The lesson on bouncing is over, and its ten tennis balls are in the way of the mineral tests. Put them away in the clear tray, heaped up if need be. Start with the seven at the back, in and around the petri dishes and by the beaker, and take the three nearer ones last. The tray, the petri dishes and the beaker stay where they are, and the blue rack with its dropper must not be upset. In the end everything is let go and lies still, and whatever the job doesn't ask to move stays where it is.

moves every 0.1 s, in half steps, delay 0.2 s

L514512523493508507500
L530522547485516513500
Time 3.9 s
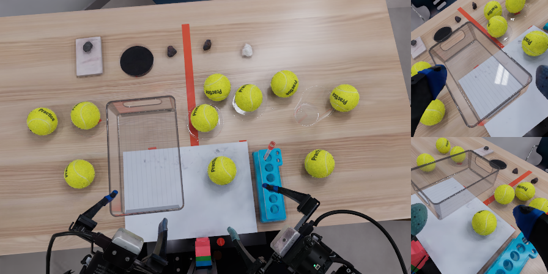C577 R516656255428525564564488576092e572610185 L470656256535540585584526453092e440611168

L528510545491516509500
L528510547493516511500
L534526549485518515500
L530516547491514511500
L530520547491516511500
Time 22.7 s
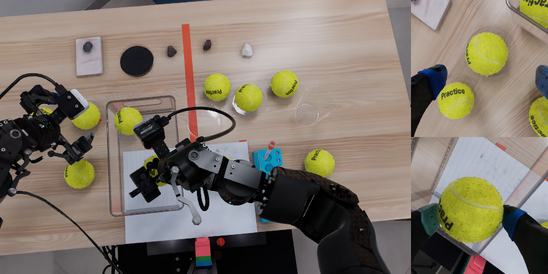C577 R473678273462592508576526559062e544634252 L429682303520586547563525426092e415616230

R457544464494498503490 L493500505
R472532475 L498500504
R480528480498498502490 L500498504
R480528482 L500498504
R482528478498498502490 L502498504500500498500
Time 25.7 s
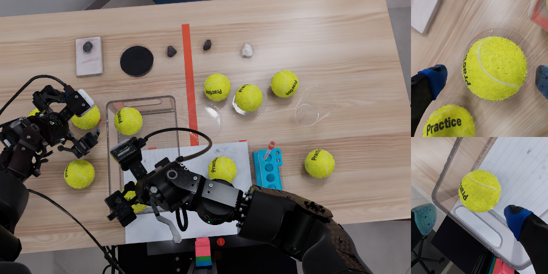C577 R462679263456590501572535560073e536637246 L428696309523585548563524426092e424621242

R507486507 L506508501
R506490503 L504506500
R506496505 L504502498
R507500507 L504500498
R507500507 L506502499
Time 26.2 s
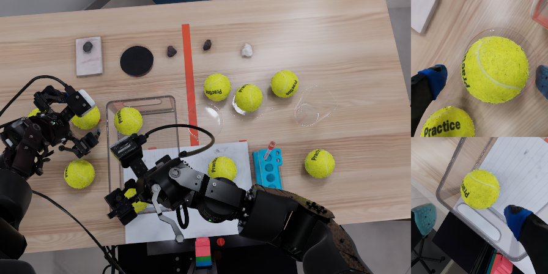C577 R463676264456590501572535560073e537637246 L428697309523585548563524426092e426621243

R507502507
R507502507
R505500507
R504500504
hold
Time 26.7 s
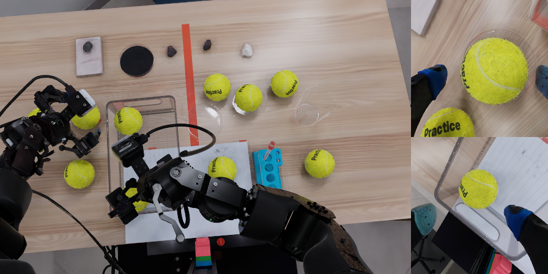C577 R464676264456590501572535560073e537637246 L428697309523585548563524426092e426621243

hold
hold
R522494520504498496519 L500500500500500500460
R545490538509494491519 L500500500500500500460
R544488542509496493511 L500500500500500500470
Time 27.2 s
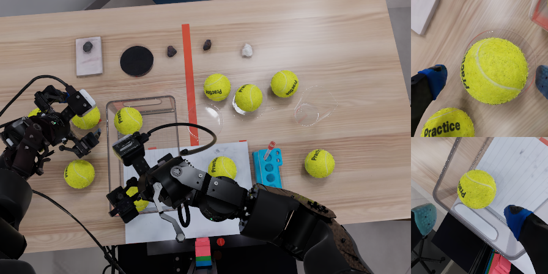C577 R465676265457590501573534560077e538637246 L428697309523585548563524426085e426621243

R545494540509496493500 L500500500500500500487
R551502541509494493500 L500500500500500500487
R552504543509494491500 L500500502500500500487
R551506541507494491500 L503476492494500497490
R550506543507494493500 L508452481486498495490
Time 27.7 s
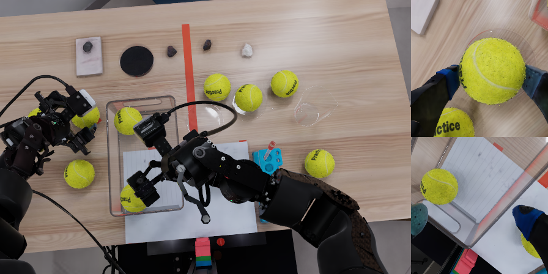C577 R477675276464593508573523565091e545634251 L428697309523585547563524426062e425621243

R549508541507496493500 L507444485489498493490
R547510538507496493500 L520442482489500493490
R545508536507494493500e529480515 L529438472487498493490
R549508541509496493500e531478515 L529432472489498493490
R549510541509494493500 L535442467486500495490
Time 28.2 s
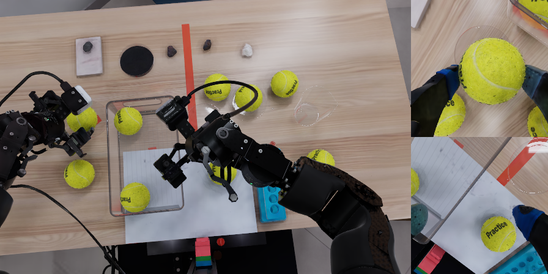C577 R489676285470595512571514570091e552631253 L430687304525590537565512425062e418616237

R545512534507494493500 L544450462484500495490
R545512534507496493500 L548454462487500493490
R541510536509496493500 L552468463487498493490
R543510536509496493500 L556480461484498495490
R541510534507494493500 L560488459485500493490
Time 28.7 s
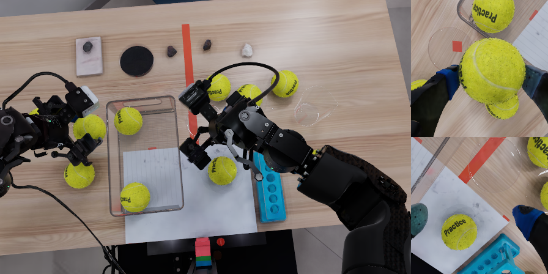C577 R501678295475595518568504573091e558627255 L440675294529593524567498425062e413611232

R541510534507496493500 L560502461484500495490
R537510533507496493500 L562516459482498494490
R537512531507496493500 L566522460482498494490
R535512529507496495500 L562528461482498494490
R536510527505496494500 L560534461482498494490
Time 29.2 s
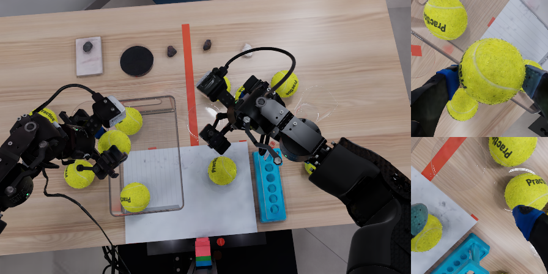C577 R511680304480595524566495575091e561624256 L454674285533594512568485428062e414613232

R534510525505496494500 L558536461482496494490
R532510525505498494500 L552540459482496496490
R528510521505498494500 L546544458480496496490
R524508518504496496500 L538544459482496496490
R515506511 L522530474488496497490
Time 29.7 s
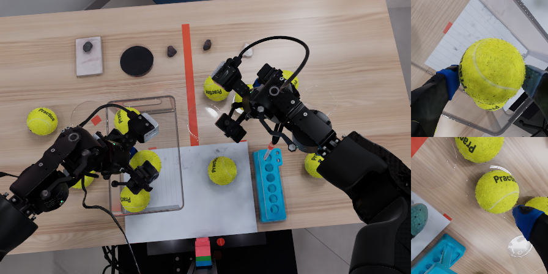C577 R519681311484594528564488576091e562623257 L469683276537593499569472433062e418619235

R513506507 L516526477490498497490
R508504505500498498500 L514524479490498497490e515522489
R508504505 L514524475490498499490e515522487
R506504505 L510520483492498499490
R504506502 L505516488
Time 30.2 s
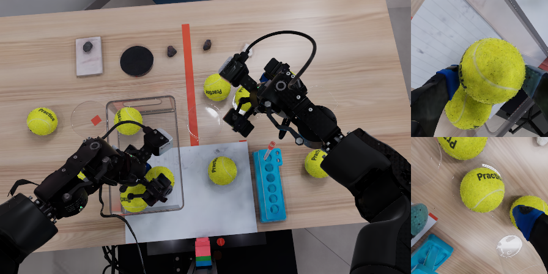C577 R522682314485594530563486576091e563622258 L474690269539592490569464437062e423624235

R502506500500498498500 L505514488496498498490
R500504500 L505512488
R500504500 L507512489496498498490
R500504502 L507512489
R500504500 L505512488496500500490
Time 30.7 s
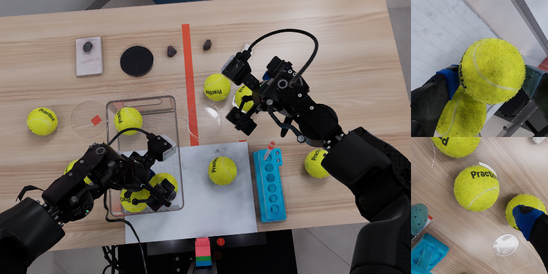C577 R524682315486594531563485576091e563621258 L476694266540591487569461439062e424626233

L503506492
R496504498 L500502496
R494504497
R496504498
hold
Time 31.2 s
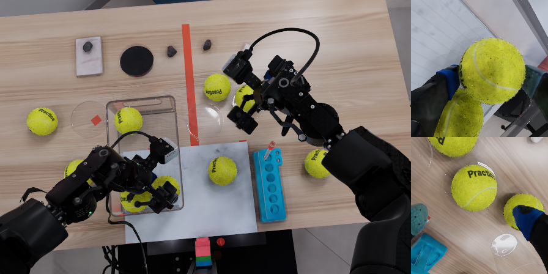C577 R524682316486594531563485576091e563621258 L477695265540590486569460440062e425627233

hold
hold
hold
R497526506502498500500 L500502500498500500514
R497552514 L500502500498500500512
R495558510 L491472505500500500509
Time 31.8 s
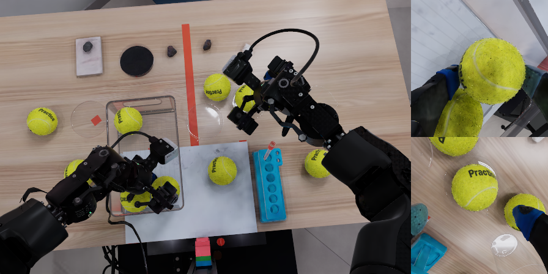C577 R524683316486594531562484577091e562622258 L477695264540590486569460440063e425627233

R498550504 L481450510
R500538504 L476444520
R500522500 L486468517
R500512500 L489474511
R496510500 L489472509
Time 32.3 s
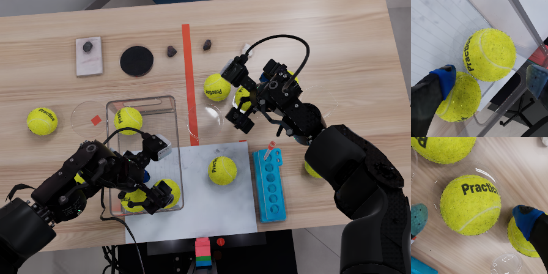C577 R524694319486594532562483577091e555624260 L474688265540590484569459440073e422624233

R496510500 L487470515e495498491
R496508500 L491474513e497500492
R498508500 L493482505
R496506502 L492486503
R494506501 L491484507
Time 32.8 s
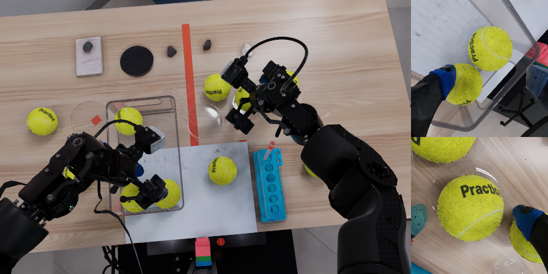C577 R524696319486594531562484577091e553624260 L472682267540590485569459440073e420623232

R496504502 L491484507
R498504500 L493482509
L493488507
R496502500 L497492508
R494500499 L497496506
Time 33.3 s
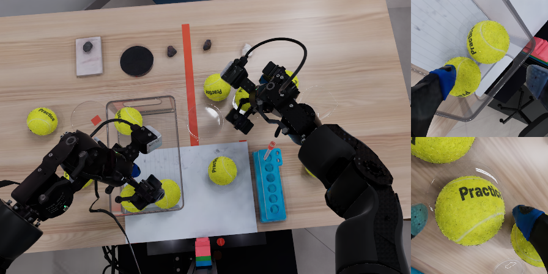C577 R524697320486594531562484577091e552624261 L470679267540590484569459440073e419622232

R496500500 L497496506
L497496506
L497496506
L498498504
hold
hold
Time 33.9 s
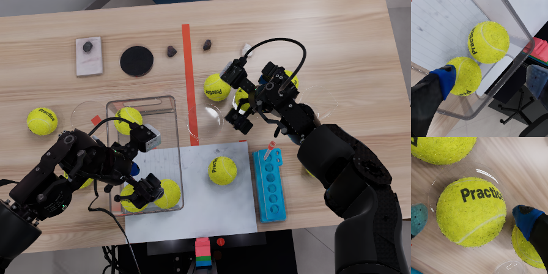C577 R524697320486594531562484577091e552624261 L470679267540590485569459440073e418621232

hold
R498500500502500500460 L475488514506488505519
R500500500502500498460 L449478526513476509519
R502500500500500500470 L435480532517472512511
R502500500500502500486 L437488528517474510500
R502500500500502500486 L461496514509484507500
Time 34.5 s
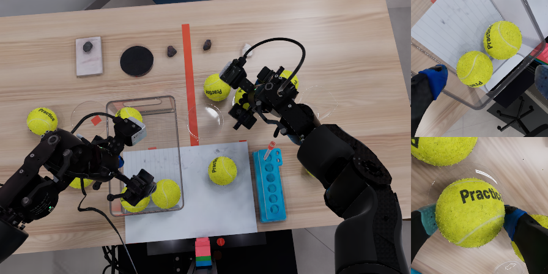C577 R524697320486594532562483577062e552624261 L463676271537593495577466446091e416618229

R481484486500498502486 L459500514509484507500
R460466472499494506490 L452502522513480507500
R460470476499492506490 L454504516509484507500e496500478
R464468479499494506490 L465506513507488507500e500508482
R460462472499496506490 L467510515510484505500
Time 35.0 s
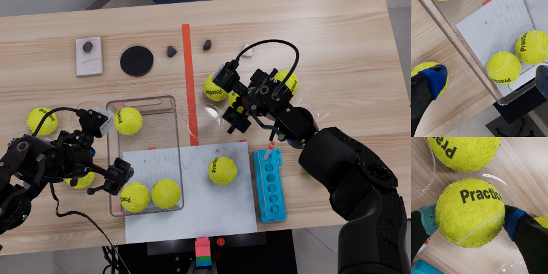C577 R518694316483594531559485579062e554625260 L450674277531594512587477457092e411614224

R451458469501494508490 L460510516511482507500
R447458467501494510490 L454510516509482509500
R449458467499496508490e499512488 L456510518509482509500
R451458469499496508490e495512489 L458510518509484507500
R446458471501498510490 L458510516509484507500
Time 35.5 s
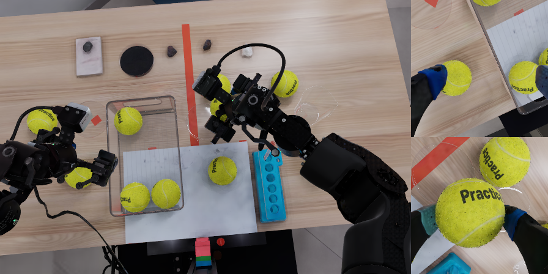C577 R508685309478593529556487582062e557625258 L441675282523594524594485468092e411613221

R437458468501496512490 L456510516509482509500
R437462468499496510490 L458512516509482509500
R437470468499496510490 L460512516507484509500
R433474468499496512490 L460514516507482509500
R435480466499496510490 L464512517509484507500
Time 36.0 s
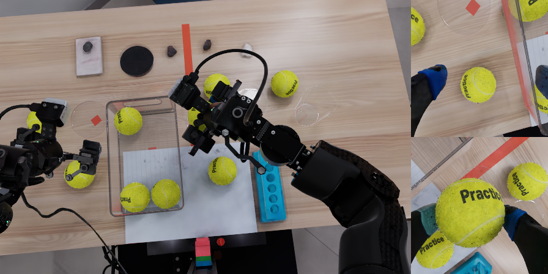C577 R495676302471591529555491583062e554627257 L431677287512593535598494482092e411613220

R435494466499496510490 L466514517507484507500
R433508464497494510490 L464514517507484507500
R435516466497494510490 L466512517507484507500
R440526471497496510490 L462512517507484507500
R442536471497496510490 L464514519507484507500
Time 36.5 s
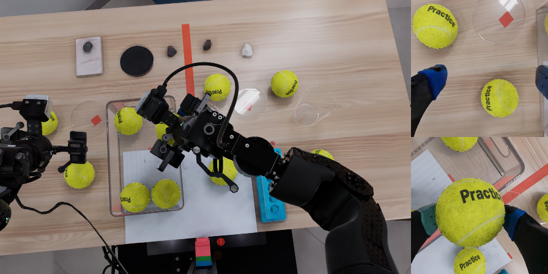C577 R479674294462589526552497586062e547630256 L421679292501590543600501496092e412615220

R446540471497494508490 L464514517507486507500
R448546473497494508490 L466510519509486507500
R454550476497494508490 L466510517507486507500e514520503
R460550474497494508490 L472510516506488505500e514520505
R476532482497496506490 L483510507504492502500
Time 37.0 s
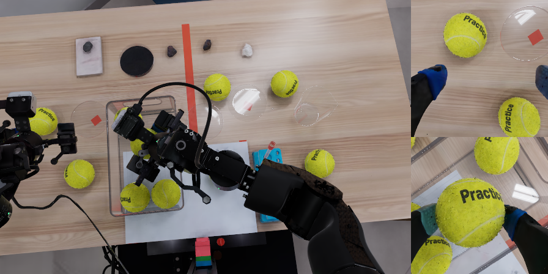C577 R465682288453585524548502588062e538633253 L412681297489587549599507509092e413617222

R481528486498498504490 L488510501502494502500
R481526490499498506490 L490508503502496502500
R481528486497496506490 L489508505502496502500
R487524491 L491506505502496502500
R489518493500498502490 L495504506
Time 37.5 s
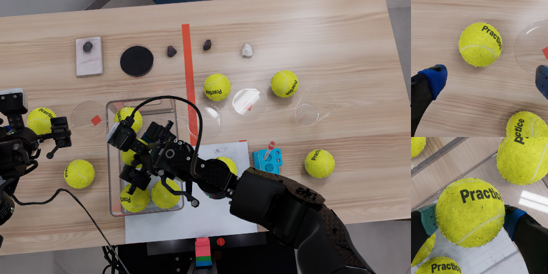C577 R459690285448583521546506589062e533634251 L408683298484585550598509516092e415620223

R487514493 L494502503504498502500
R489514491500496504490 L496502504
R489512491 L496504502502498502500
R491514493 L496506502
R491510493500498502490 L498506502
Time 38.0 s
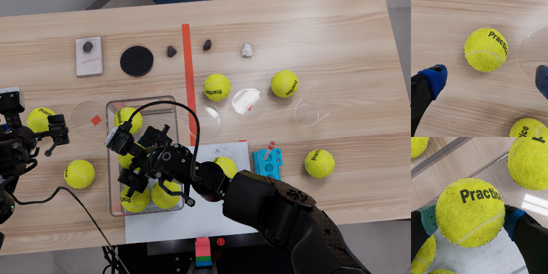C577 R457695284446581520544507589062e530634250 L406683300482584552598510519092e416620223

R492504495
R498502496
R496498496
R496498496
hold
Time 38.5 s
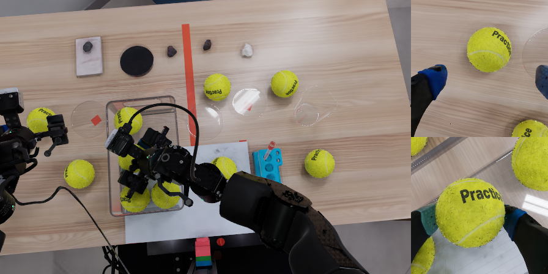C577 R456696283445581520544508590062e528634250 L405683300481584551597510520092e416621224

hold
hold
R498500498500500502514 L495524510
R498500500500500502511 L490550521500498500500
R506470501500500500508 L488558519
R514448501 L487544513
